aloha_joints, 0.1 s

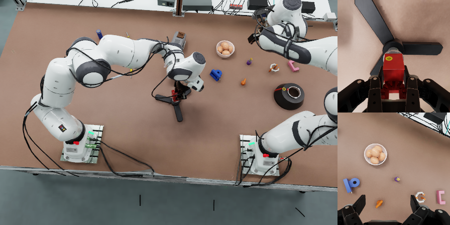R joints 35 -17 -22 -136 -18 135 3, 522 -440 309, 30 -4 -95, 33 -93 14, 88. L joints -42 35 -27 -97 16 113 -4, 259 -14 103, -10 25 -96, -95 -32 1, 37. Camera -302 10 1276, 36 1 -93, 6 -100 1
[-0.727, 0.612, -0.465, -1.696, 0.285, 1.964, -0.076, 0.41, 0.603, -0.290, -0.387, -2.366, -0.307, 2.360, 0.044, 1.00]

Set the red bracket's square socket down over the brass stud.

[-0.731, 0.643, -0.458, -1.704, 0.297, 1.989, -0.074, 0.00, 0.602, -0.289, -0.386, -2.366, -0.309, 2.362, 0.047, 1.00]
